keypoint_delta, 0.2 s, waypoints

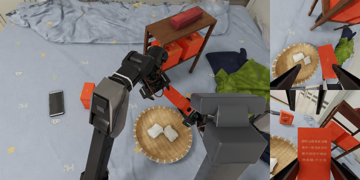R 229 665 348, -36 43 83, 63 -55 56, 49. L 117 608 369, 43 90 12, 81 -44 38, 67. Camera 876, 2 85 53, 100 -2 0

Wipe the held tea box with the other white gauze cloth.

R535498516519468525462514476 L500507495495508486495499502
